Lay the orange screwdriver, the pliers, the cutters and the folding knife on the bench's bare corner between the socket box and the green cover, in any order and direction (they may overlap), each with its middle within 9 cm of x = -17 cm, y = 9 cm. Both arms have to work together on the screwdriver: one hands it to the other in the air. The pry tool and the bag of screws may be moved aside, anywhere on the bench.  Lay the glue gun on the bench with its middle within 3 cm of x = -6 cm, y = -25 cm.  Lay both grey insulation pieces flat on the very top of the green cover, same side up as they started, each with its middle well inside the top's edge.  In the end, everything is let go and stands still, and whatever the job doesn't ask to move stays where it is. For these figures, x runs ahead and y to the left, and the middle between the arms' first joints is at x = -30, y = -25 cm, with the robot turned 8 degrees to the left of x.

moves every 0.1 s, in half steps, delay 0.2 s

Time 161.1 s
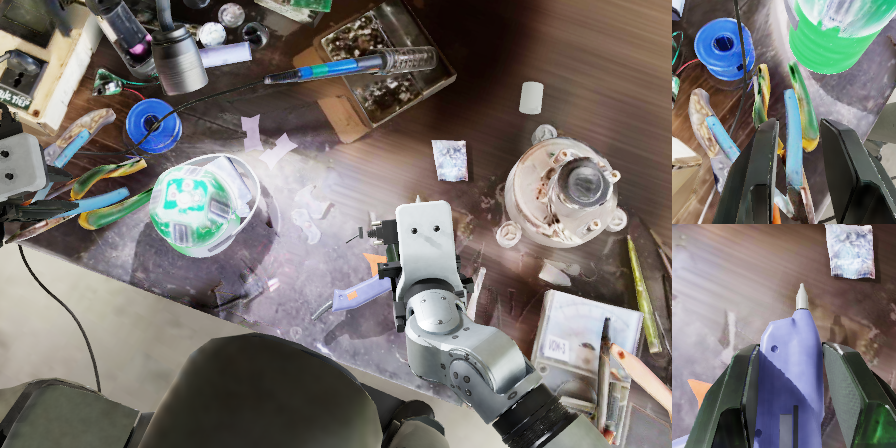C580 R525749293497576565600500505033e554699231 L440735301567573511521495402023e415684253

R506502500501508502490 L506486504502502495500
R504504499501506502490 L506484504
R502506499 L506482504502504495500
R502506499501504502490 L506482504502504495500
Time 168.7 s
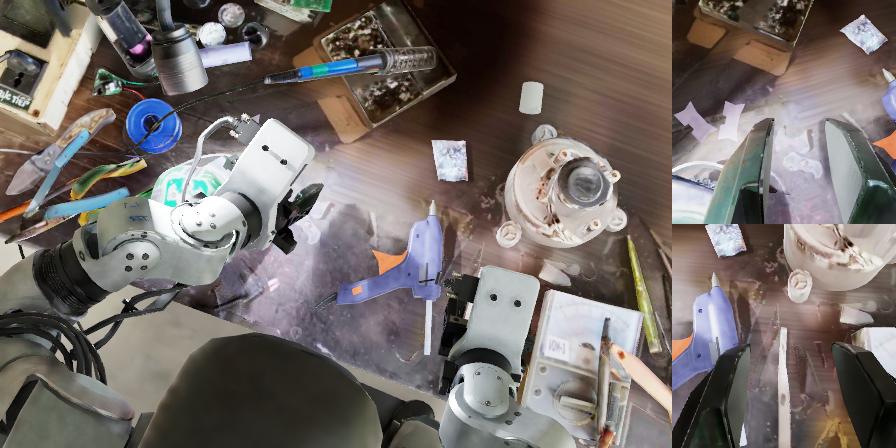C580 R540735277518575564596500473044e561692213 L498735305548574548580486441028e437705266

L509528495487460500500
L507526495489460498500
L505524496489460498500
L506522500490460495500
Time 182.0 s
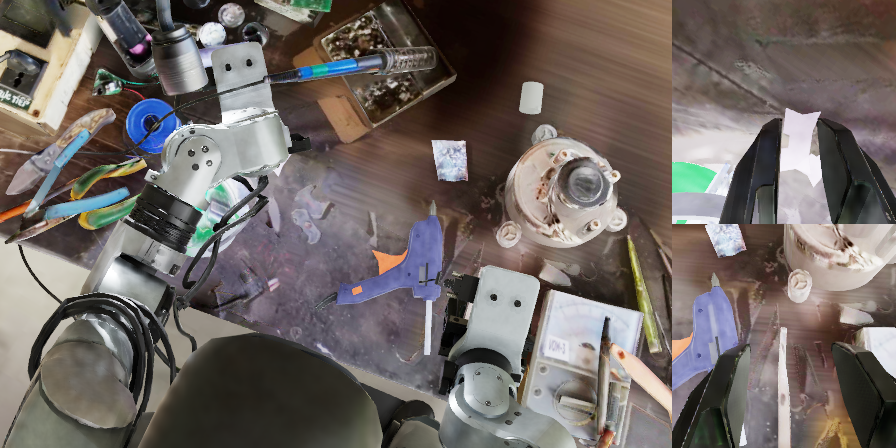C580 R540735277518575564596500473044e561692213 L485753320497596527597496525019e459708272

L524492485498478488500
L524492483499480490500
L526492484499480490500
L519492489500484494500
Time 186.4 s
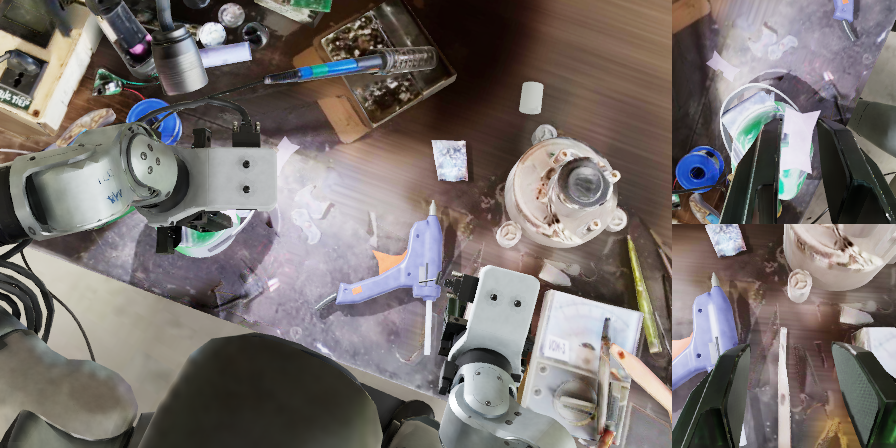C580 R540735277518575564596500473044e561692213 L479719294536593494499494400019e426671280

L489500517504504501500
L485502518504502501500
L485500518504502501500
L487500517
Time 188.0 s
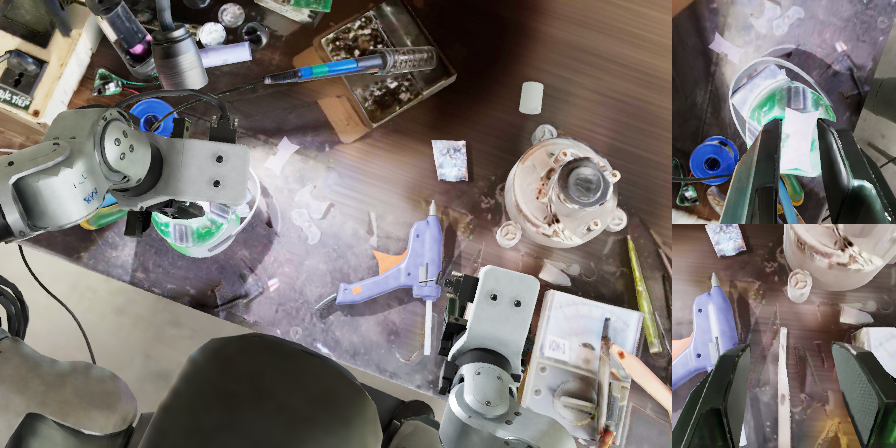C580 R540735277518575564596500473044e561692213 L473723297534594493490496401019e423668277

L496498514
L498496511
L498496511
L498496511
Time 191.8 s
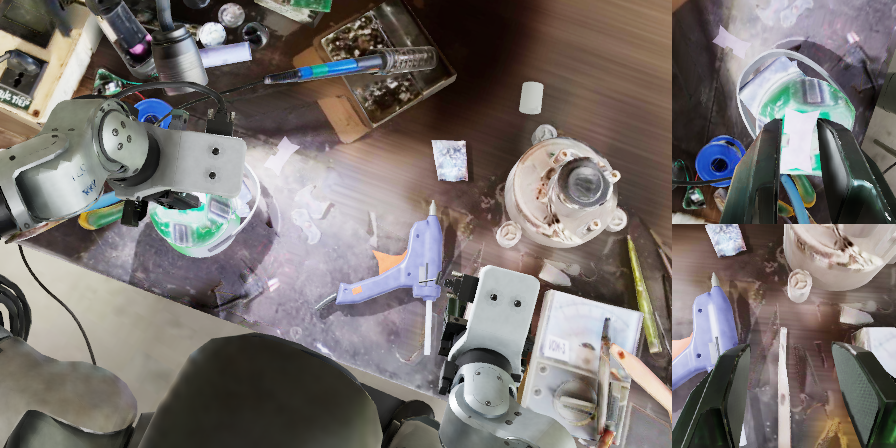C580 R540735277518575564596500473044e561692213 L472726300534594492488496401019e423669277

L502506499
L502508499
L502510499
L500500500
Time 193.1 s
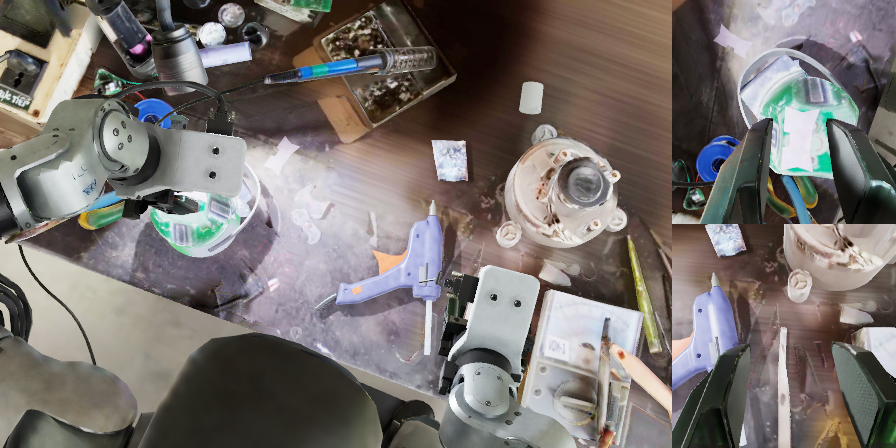C580 R540735277518575564596500473044e561692213 L472727300534594493488497401030e423670277

L515488499501492497500
L529476498504484494500
L537486497504480494500
L533502497504480494500
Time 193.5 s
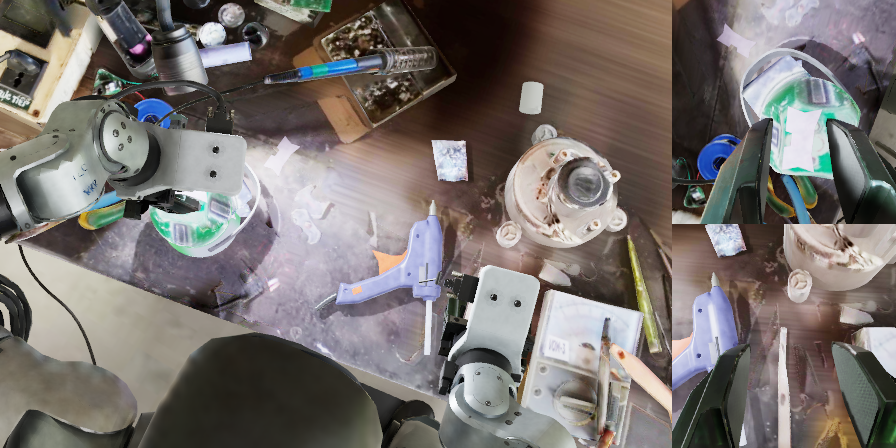C580 R540735277518575564596500473044e561692213 L473726300535594495491498400030e424670277

L529512498504480494500
L527514499505482496500
L527512499505484496500
L525514500504484499500
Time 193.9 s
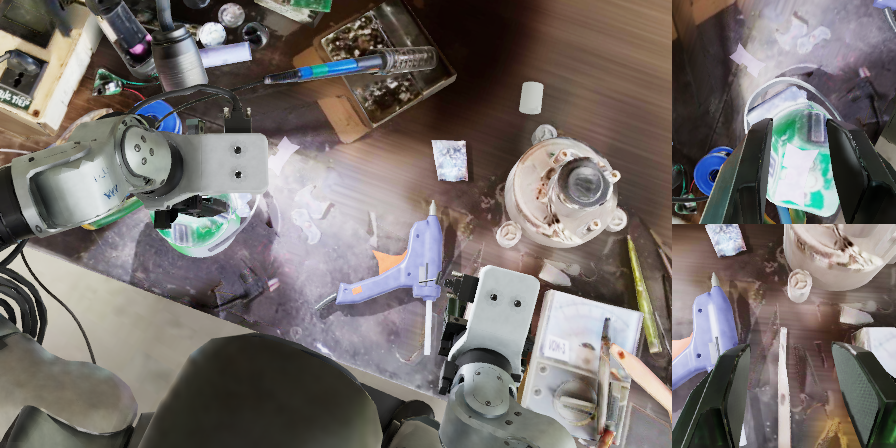C580 R540735277518575564596500473044e561692213 L480727300538592503504501400030e426675280

L525516500504484499500
L525518500504484499500
L522520503504484499500
L522520503506484498500
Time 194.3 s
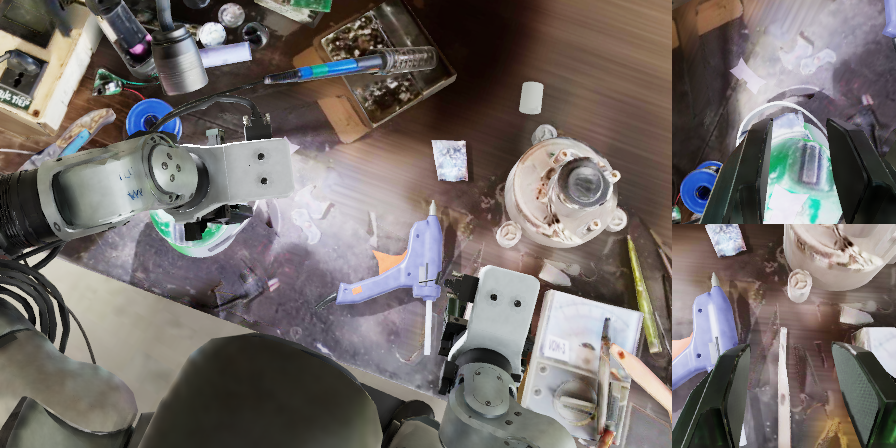C580 R540735277518575564596500473044e561692213 L485730300539592509514504401030e430682281

L520516503504486499500
L519518506504486501500
L518520509503486501500e522514509
L519524506501486504500e522510509
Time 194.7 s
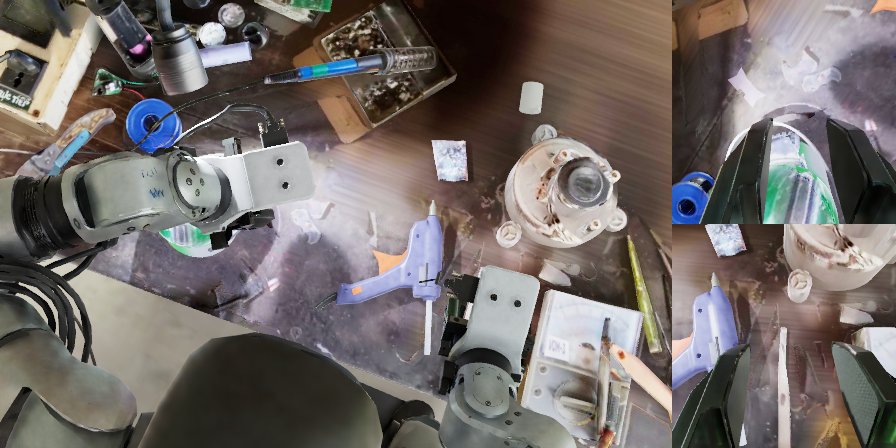C580 R540735277518575564596500473044e561692213 L489733300539591515523506403030e434688282

L520526503499488504500
L523528500499488503500
L520528503501488502500
L516522503501490502500
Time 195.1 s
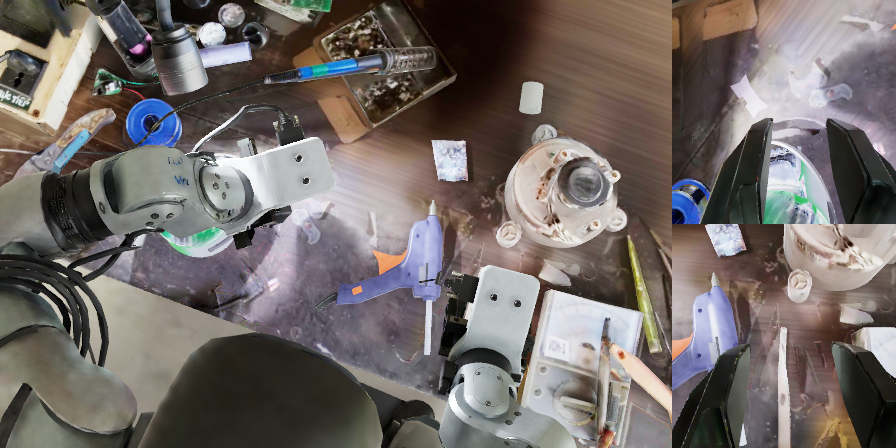C580 R540735277518575564596500473044e561692213 L492738302536591519531508405030e438691283

L514522504499488504500e519506506
L514522504499484503500e519506506
L517522500498484501500
L518522498498484501500
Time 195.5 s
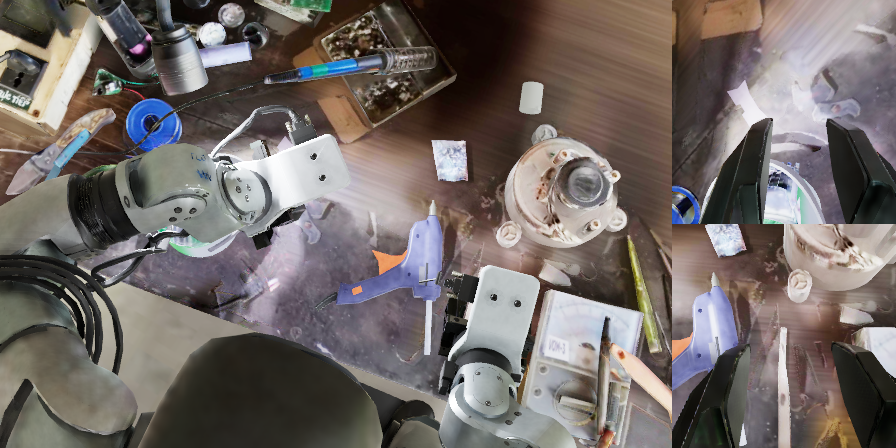C580 R540735277518575564596500473044e561692213 L494742303531592523539509408030e442695282

L515518499501486502500
L510514499500490500500
L507510502497488499500
L508510504496484499500
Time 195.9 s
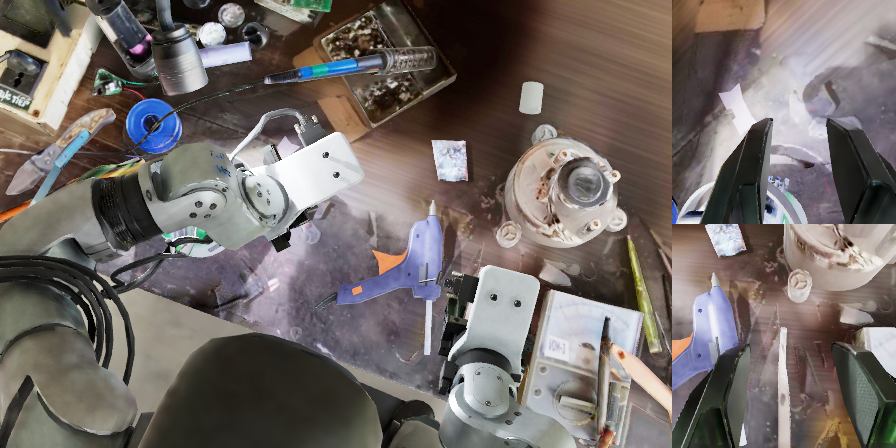C580 R540735277518575564596500473044e561692213 L496745303528593525548510413030e445697282

L510510503495480498500
L508510504495482498500e509504501
L508506504497486499500e505500502
L505506502497486499500
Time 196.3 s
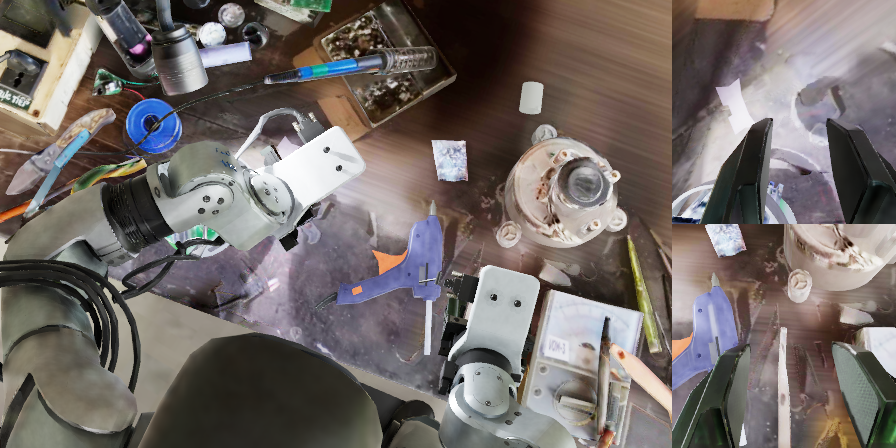C580 R540735277518575564596500473044e561692213 L496747304525593526556508417030e447699281

L504506501495484498500
L504506501494484496500
L505504502494482496500
L505504502494484496500
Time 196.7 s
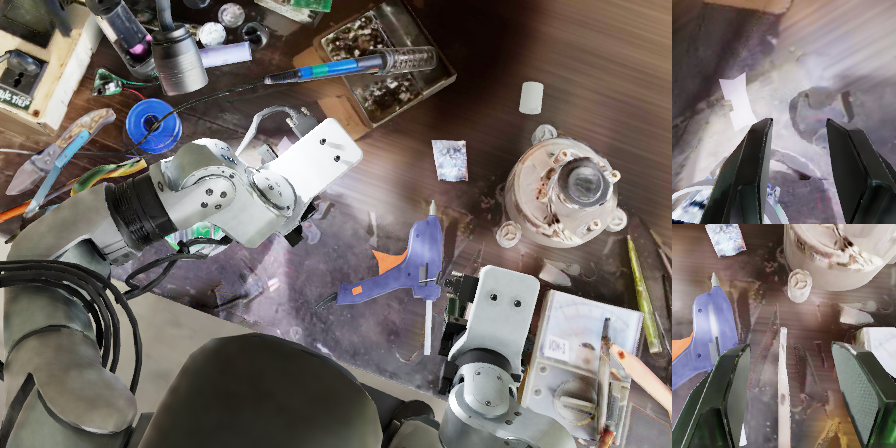C580 R540735277518575564596500473044e561692213 L495749305522594527565506424030e447699281

L505502502494484496500
L503502503494484496500
L504502501494482494500
L503504503494482494500
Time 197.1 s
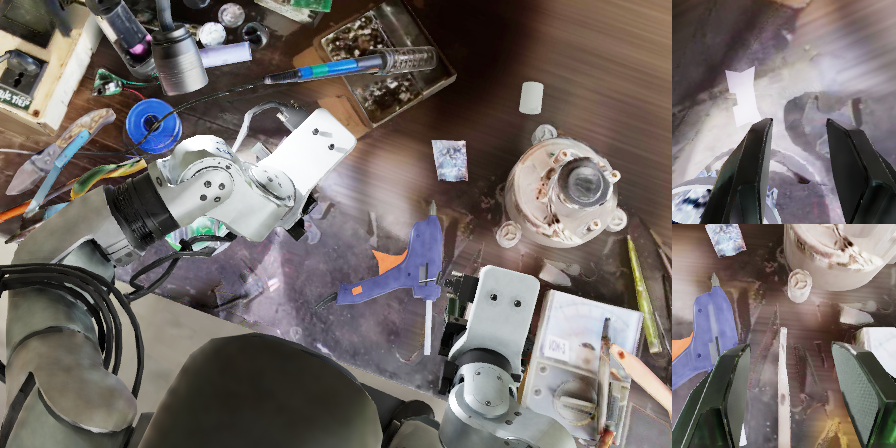C580 R540735277518575564596500473044e561692213 L494750306520595526573504432030e448700280

L505502502494484494500
L507500502496492495500
L509498497
L509496497
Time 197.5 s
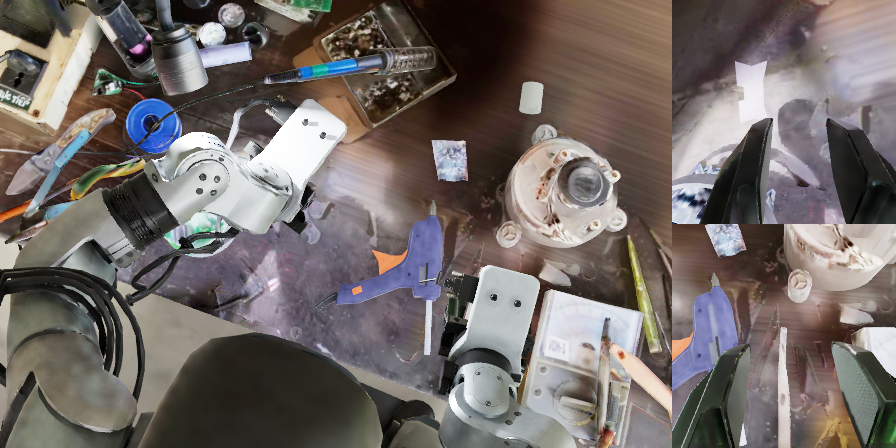C580 R540735277518575564596500473044e561692213 L494751307518595525580500440030e448701279

L509496497
L509496497
L509496497
L509496497
L509496497
L509496497
L509496497
L509496497
L508496497
L506498500
L504498501
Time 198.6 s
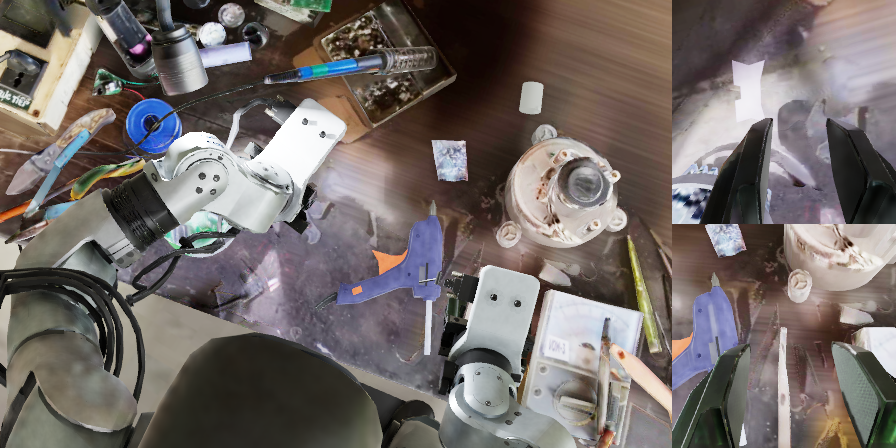C580 R540735277518575564596500473044e561692213 L494751307519595524580499440030e448701279

L504498501
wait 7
L497502503500500500504
L493502505500500500505
L490502508
L489502510
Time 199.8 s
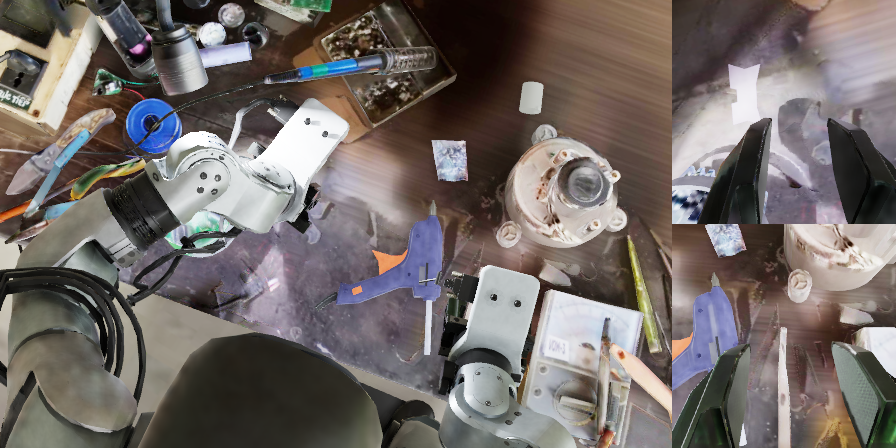C580 R540735277518575564596500473044e561692213 L495751307521595524579498439033e448701280

L489504510
L489504510
L486504509
L486504509
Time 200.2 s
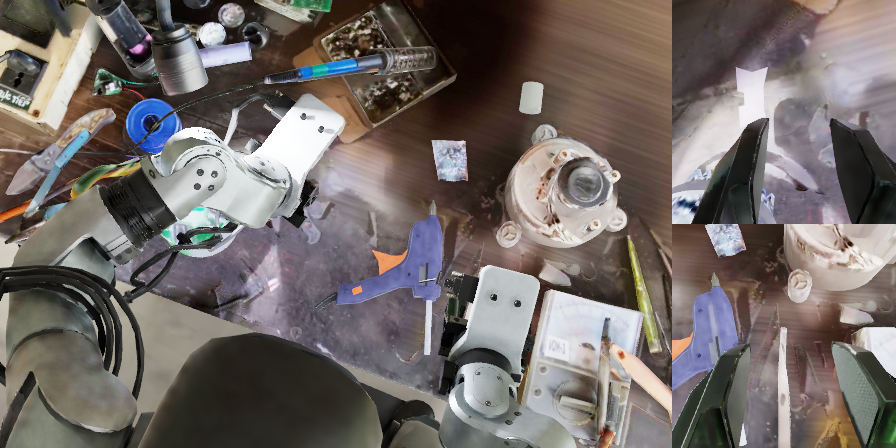C580 R540735277518575564596500473044e561692213 L494751308521595524580498439034e447700280

L486504509
L489504510
L487502511
L486502509
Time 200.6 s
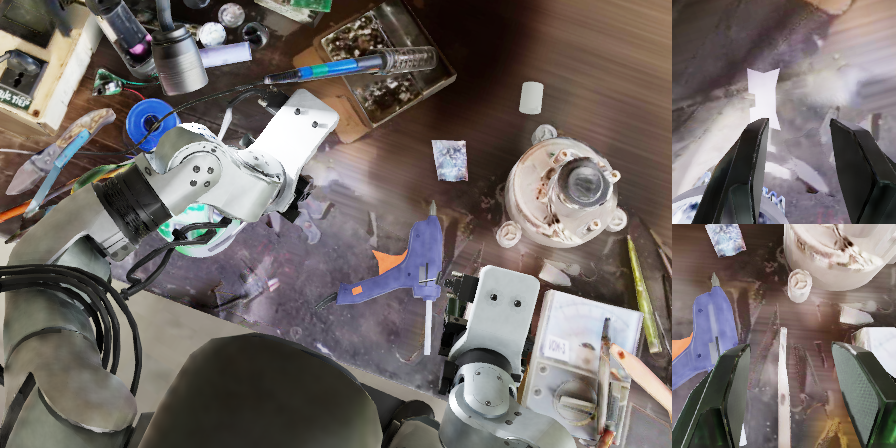C580 R540735277518575564596500473044e561692213 L493751310521595524580498439034e447700280

L486504509499498504500
L489504510
L486504509
L488504508
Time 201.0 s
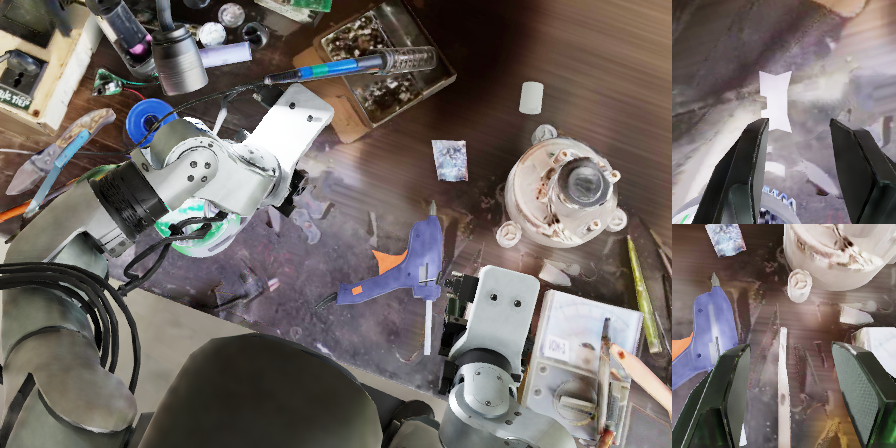C580 R540735277518575564596500473044e561692213 L491752311520595524580499440034e446699281

L486504509
L486504509
L488506508
L490506508
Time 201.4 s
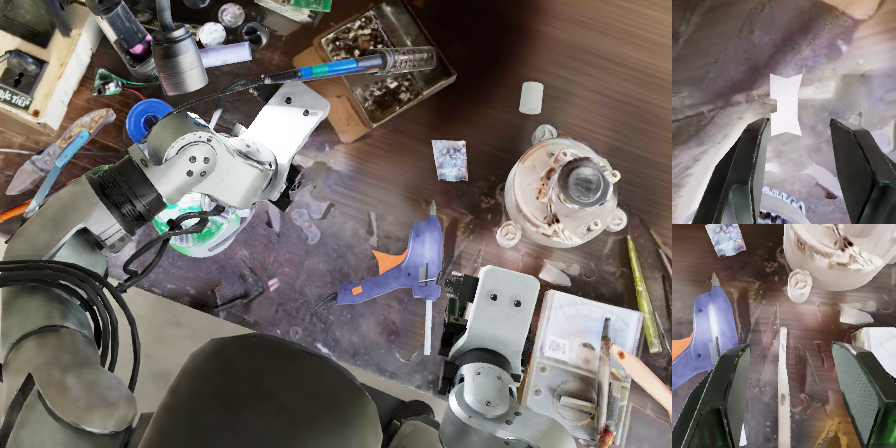C580 R540735277518575564596500473044e561692213 L490752312520595524580498440034e446698281

L491506505
L493506505
L495506504
L492508503
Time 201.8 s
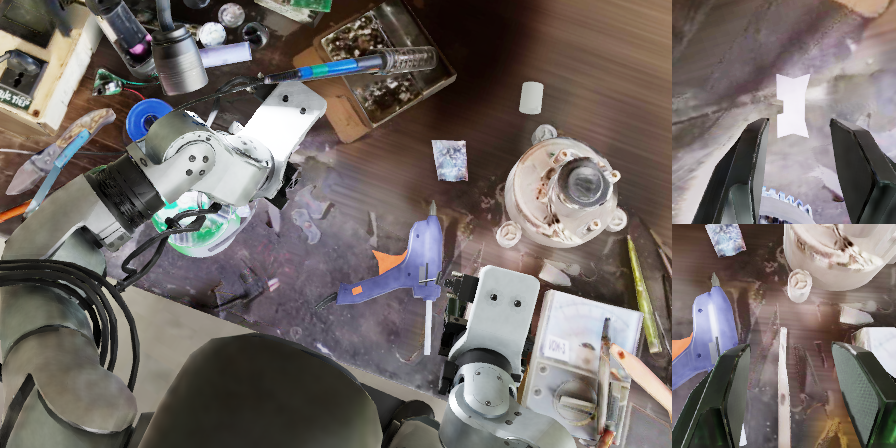C580 R540735277518575564596500473044e561692213 L490753313520595524580498440034e446698281

L494506502
L496508501
L494508502
L494508500
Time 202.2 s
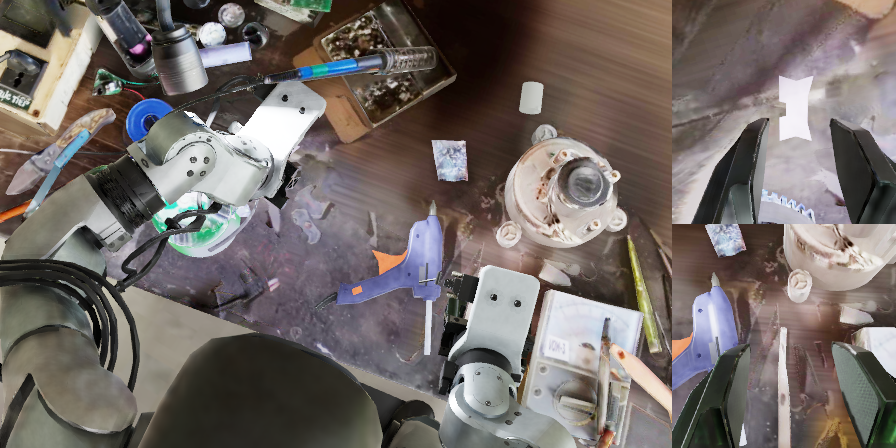C580 R540735277518575564596500473044e561692213 L489754313520595524580499440034e446698281

L496508499
L496508499
L496510499
L496510499
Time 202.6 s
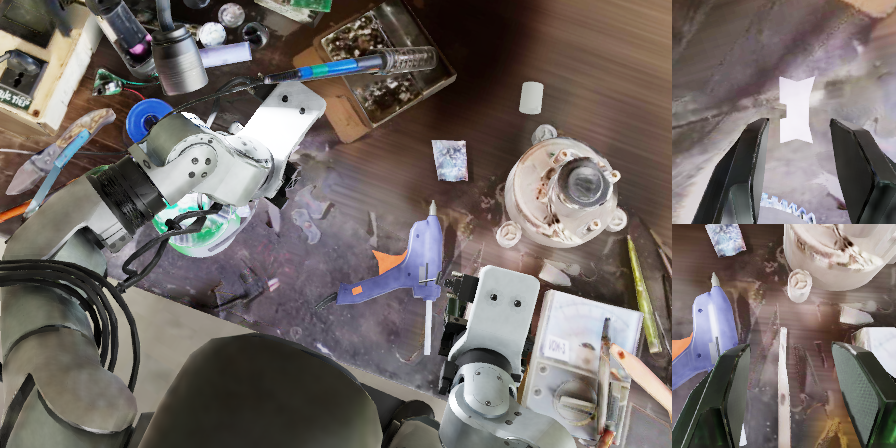C580 R540735277518575564596500473044e561692213 L489754313520595524580499440034e446698281

L496510499
L500500500
L500500500500500500500
hold
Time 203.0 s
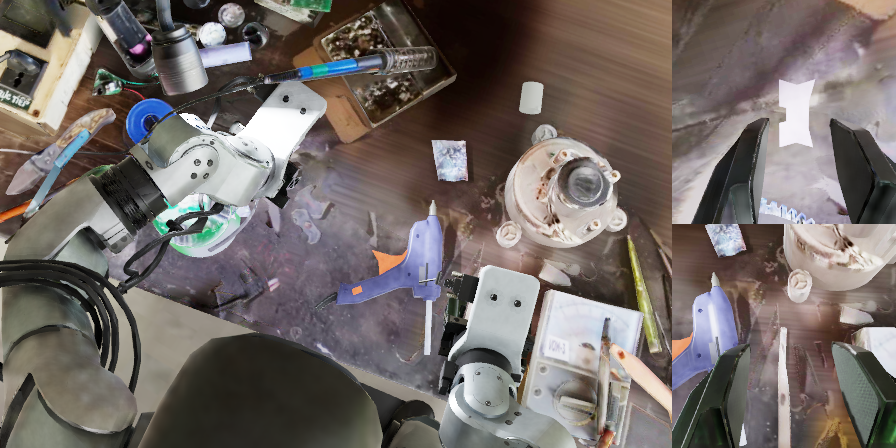C580 R540735277518575564596500473044e561692213 L490755314520595525580499440034e447699281

hold
hold
L496502501500500500495
L496504501500500500495
L498504501500500500490
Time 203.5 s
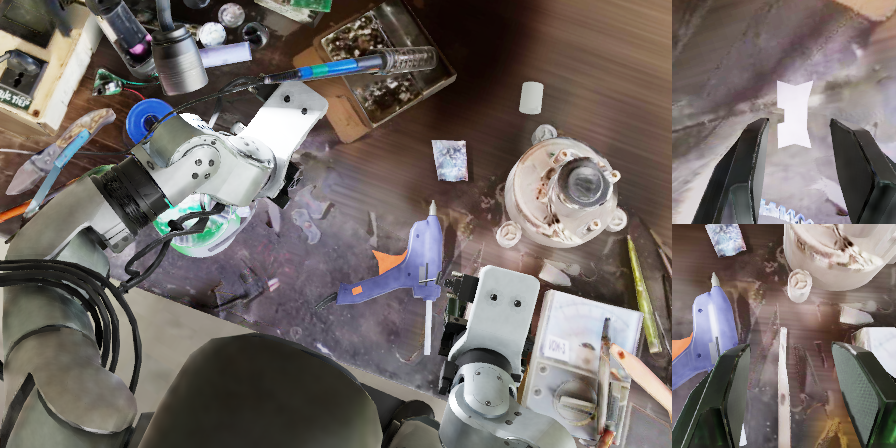C580 R540735277518575564596500473044e561692213 L490755313520595525580499440033e447699281

L496504499501500502490
L496504499501500502490
L495504498499500503490
L495504498499500503491
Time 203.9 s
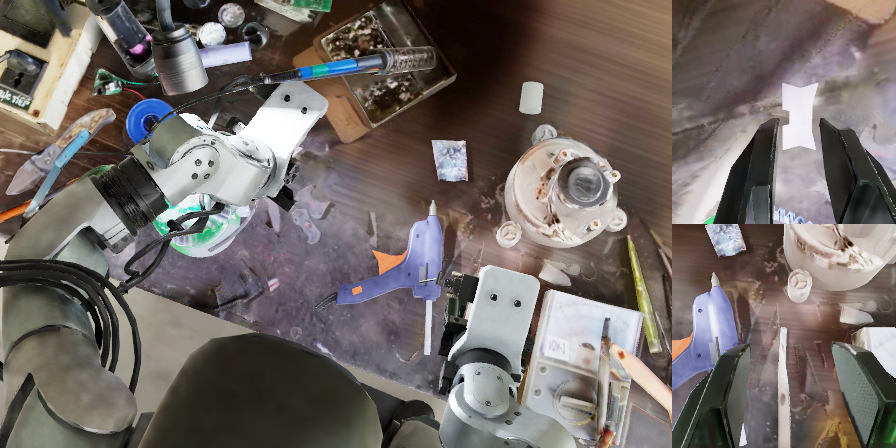C580 R540735277518575564596500473044e561692213 L490755314521595525580498440021e447699281

L495504498499500503491
L497504497499500503495
L495504498499500503495
L495504498499500503495
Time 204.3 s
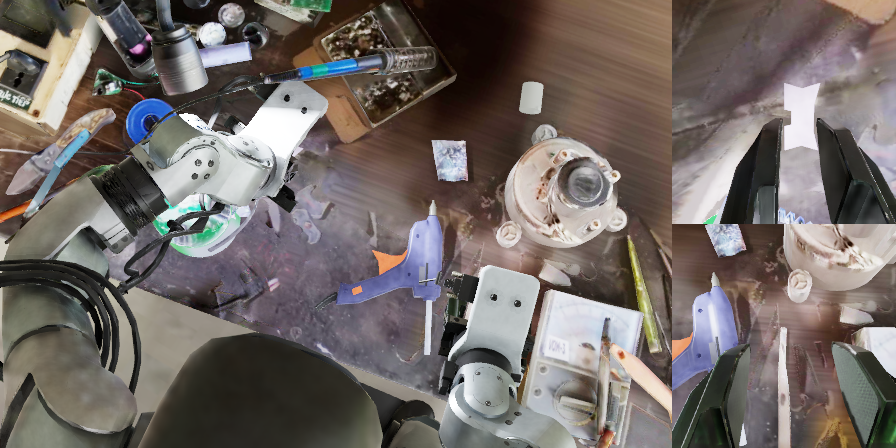C580 R540735277518575564596500473044e561692213 L490755314521595525580498440018e447699281

L495504498499500503505
L497504497
L497504497
L495504498
L495504498
L497504497
L497504497
L497504497
L497504497
L495504498
L497502497
L497504497
L497504499
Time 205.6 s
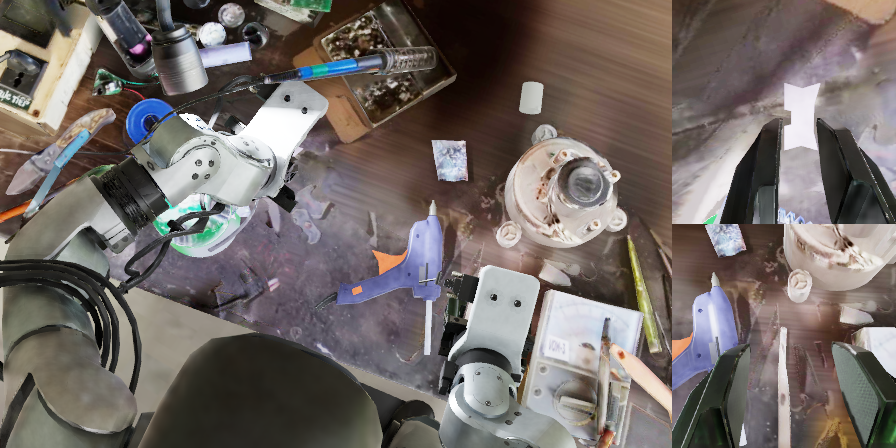C580 R540735277518575564596500473044e561692213 L490755314520595525580499440019e447699281

L496504499
L495502498
L497502497
L497504497
L499496492
L502490487
L512486479
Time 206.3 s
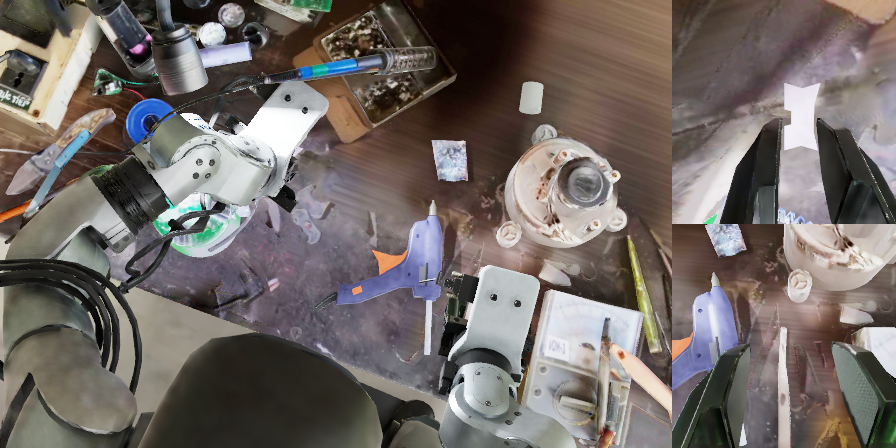C580 R540735277518575564596500473044e561692213 L490755314520595525580499440019e447699281

L521484480
L526486478501504497500
L524488479501506497500
L521490482501508497500
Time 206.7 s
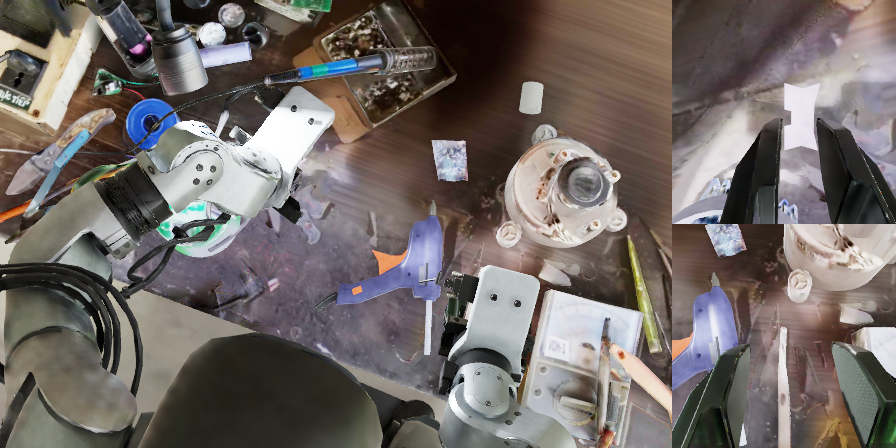C580 R540735277518575564596500473044e561692213 L492753310519595524579500439019e447700280

L519490481504520501500
L520490478505534502500
L516488479508542504500
L510488486510544503500
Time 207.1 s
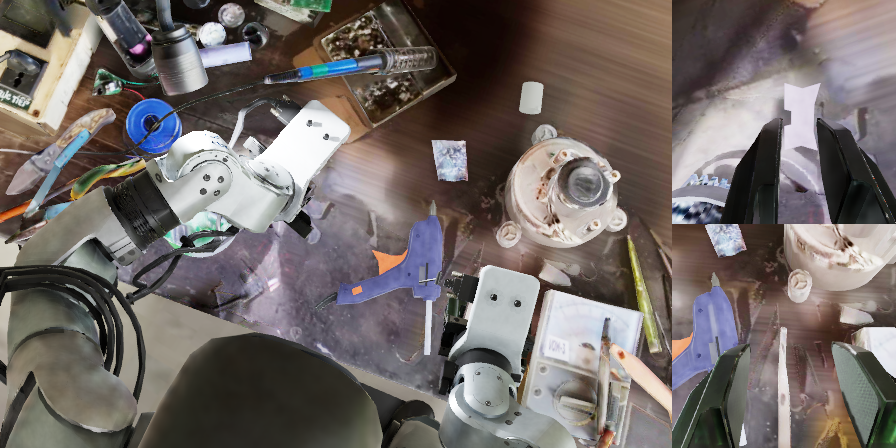C580 R540735277518575564596500473044e561692213 L496752306522595524572501431019e448700280

L505482485509546501500
L504474486507546502500
L498458484504546501500
L493446481502546499500
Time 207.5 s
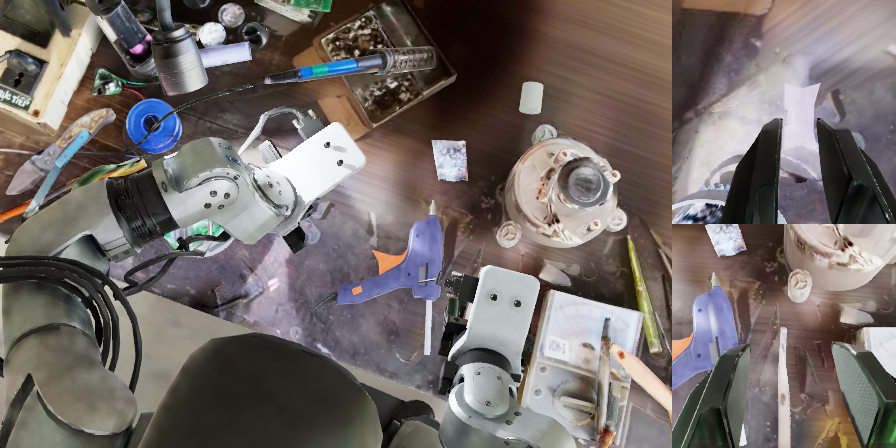C580 R540735277518575564596500473044e561692213 L497749304526594522554505416019e447697282

L482426479499546498500
L474410475499546498500
L458400472501542496500
L451396469501538491500
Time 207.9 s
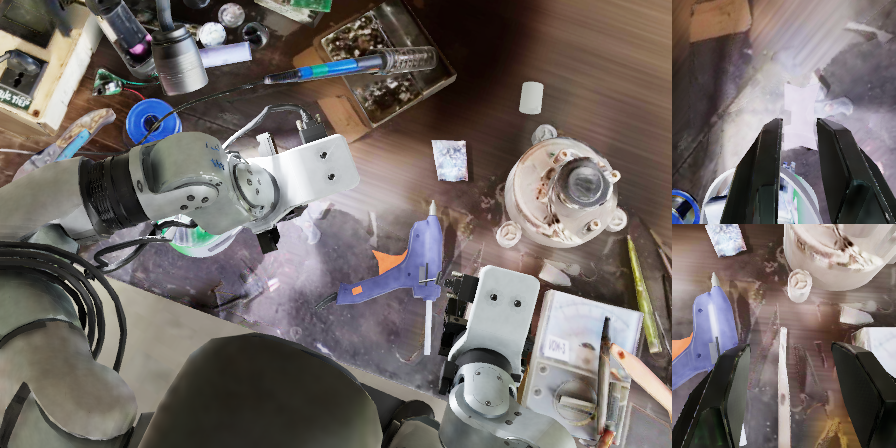C580 R540735277518575564596500473044e561692213 L493736302531594515527507404019e440686285

L446414472499534492500
L452430479499532492500e432408452
L464458487498528494500e451430456
L473478488497524497500
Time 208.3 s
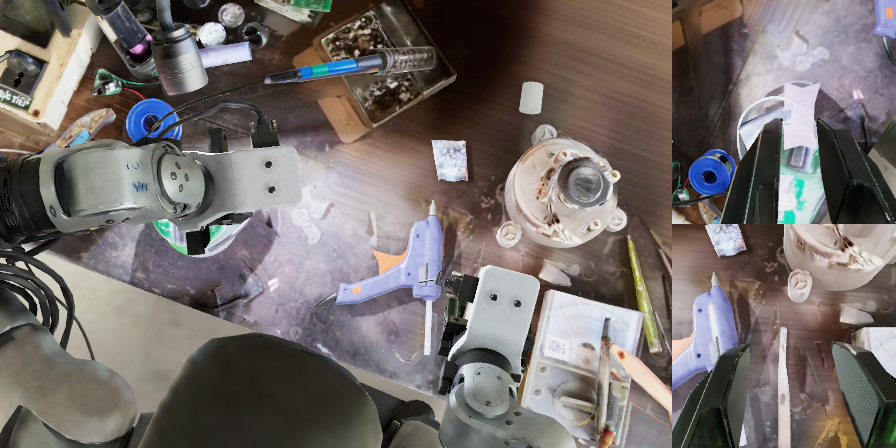C580 R540735277518575564596500473044e561692213 L481721297536593508507506400019e429672282

L480492492495520498500
L485494499499512498500
L485498501500510500500
L482500502499510503500
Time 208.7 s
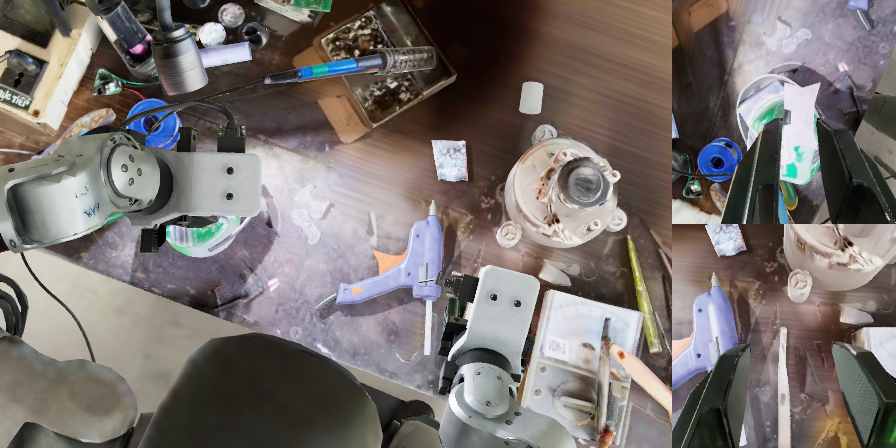C580 R540735277518575564596500473044e561692213 L477718295537593502497503400019e423664277

L477502502498510505500
L482502502499508503500
L480502505499506503500
L483504506499506503500
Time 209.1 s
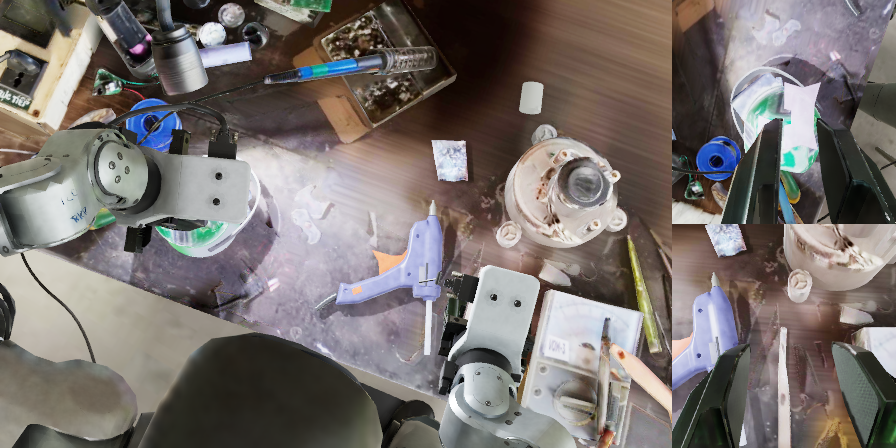C580 R540735277518575564596500473044e561692213 L474719294536593497489501401019e422662274

L483504506499506503500
L483506506499504504500
L483504506499504504500
L486506507
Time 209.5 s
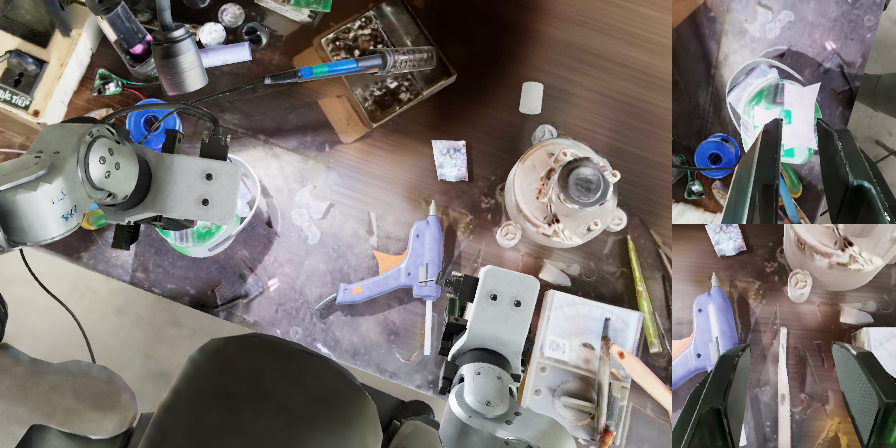C580 R540735277518575564596500473044e561692213 L472719294535594494485500401019e421661273

L486506507
L486508507501502502500
L487508507
L487508507
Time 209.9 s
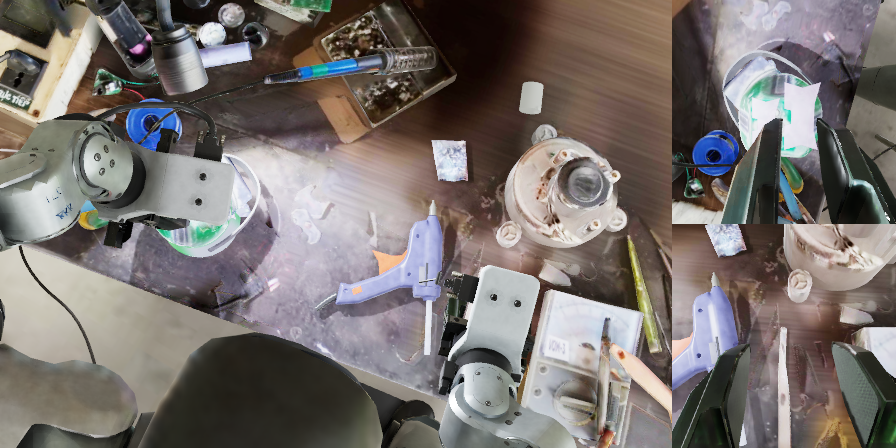C580 R540735277518575564596500473044e561692213 L470720294534594493483499401019e421660273

L487504507501500502500
L487506507
L490508508
L488510508
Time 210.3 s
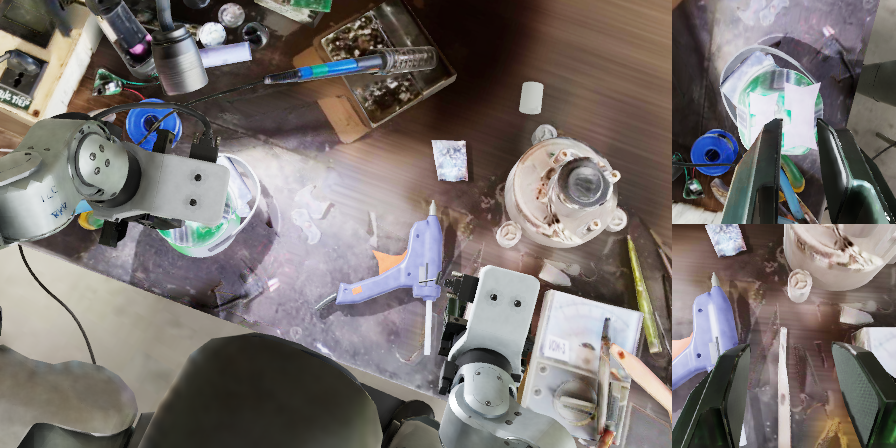C580 R540735277518575564596500473044e561692213 L469721294534594492481499402019e421660272

L488510508501500504500
L492508507
L494504506
L493502505
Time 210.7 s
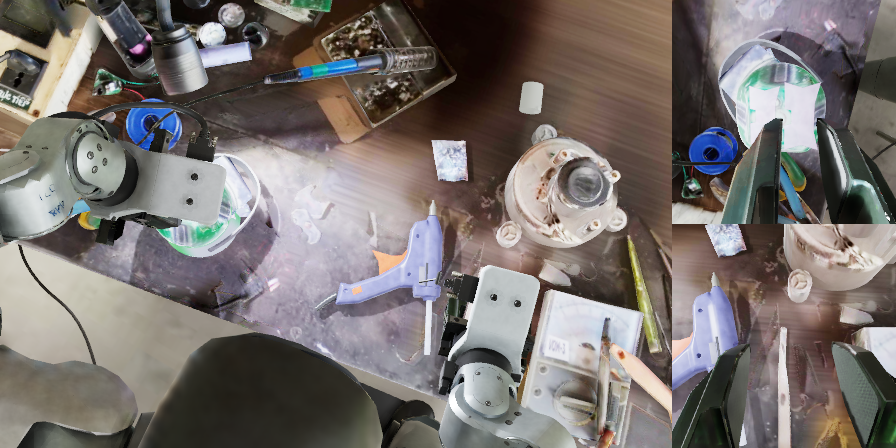C580 R540735277518575564596500473044e561692213 L468723295533594492481498402019e421660272

L493500505
L493500505
L493500505
L493500505
L493500505
L493500505
L493500505
L493500505
L495500504
L497500503
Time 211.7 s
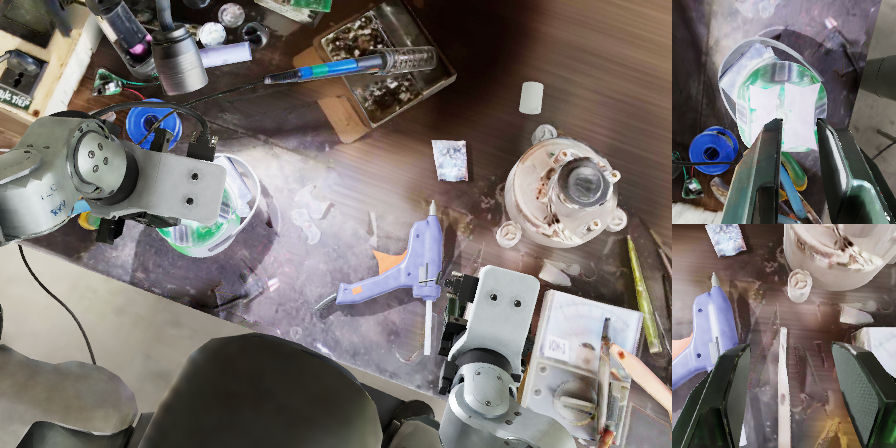C580 R540735277518575564596500473044e561692213 L468723295533594492481498402019e421661273

hold
hold
hold
hold
